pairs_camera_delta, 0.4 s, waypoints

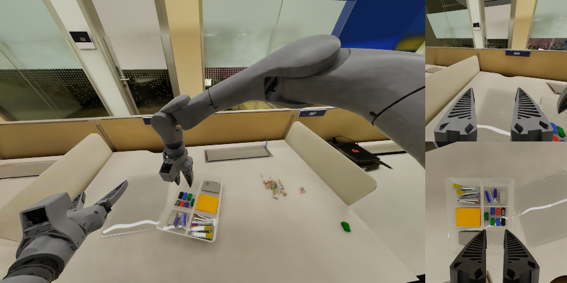R -134 198 565, 1 79 62, -98 -11 15, 51. L -384 170 425, -33 -22 92, 93 -22 28, 119. Base. Camera 631, 0 -78 -62

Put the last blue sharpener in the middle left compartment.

R: position x=+16 y=-10 z=+0 rotation rx=+0.5 ry=+0.4 rz=+0.6 grip=+19 | L: position x=+1 y=+0 z=+0 rotation rx=+0.0 ry=+0.4 rz=+0.5 grip=+1 | base forward=+0 left=+0 turn_left=+0.0
